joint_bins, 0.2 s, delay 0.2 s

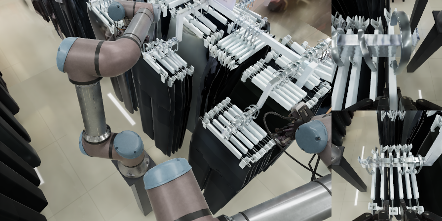R joints 73 -103 98 -76 -63 -289, 417 -116 1322, 0 47 -88, 100 1 0, 21. L joints 133 -74 87 -85 -108 -43, 343 637 1176, -1 -43 -91, -100 1 0, 13. Camera -163 -208 2127, 34 43 -84, 79 -62 0

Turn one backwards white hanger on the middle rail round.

128 128 128 128 128 128 59 129 130 125 130 128 129 1
